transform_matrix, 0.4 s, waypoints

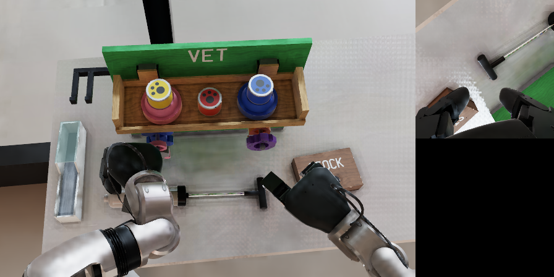R 277 -97 67, 45 22 -86, 44 78 44, 37, tips -12 61 129, -14 106 127, -47 42 59. L 311 157 59, -15 27 -95, 99 -3 -16, 59, tips 11 50 126, 12 120 134, 45 42 55. Camera 51 56 776, 43 -4 -90, -10 -100 0
right matrix: -0.772 0.444 0.454 0.277 0.582 0.782 0.225 -0.097 -0.255 0.438 -0.862 0.067; gripper: 0.037; thumb: -0.012 0.061 0.129; index: -0.014 0.106 0.127; middle: -0.047 0.042 0.059
left matrix: 0.071 0.987 -0.146 0.311 0.961 -0.028 0.274 0.157 0.267 -0.160 -0.951 0.059; gripper: 0.059; thumb: 0.011 0.050 0.126; index: 0.012 0.120 0.134; middle: 0.045 0.042 0.055

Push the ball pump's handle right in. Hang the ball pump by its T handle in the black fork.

right matrix: -0.796 0.195 0.573 0.271 0.268 0.962 0.045 -0.078 -0.543 0.189 -0.818 0.050; gripper: 0.033; thumb: -0.012 0.060 0.129; index: -0.014 0.107 0.127
left matrix: 0.050 0.991 -0.127 0.316 0.953 -0.010 0.303 0.163 0.299 -0.136 -0.945 0.063; gripper: 0.056
